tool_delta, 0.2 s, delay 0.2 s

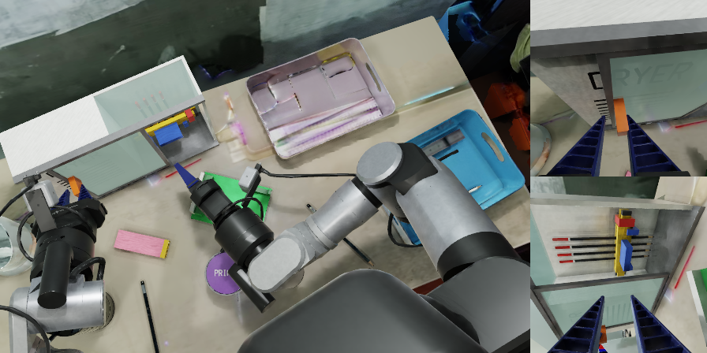R -167 851 231, -61 21 76, 16 98 -14, 35. L -366 822 182, -26 58 77, 94 -1 33, 28. Camera 982, 0 97 25, 100 0 0

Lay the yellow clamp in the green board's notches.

R504501514504500504499 L500473497501500500499
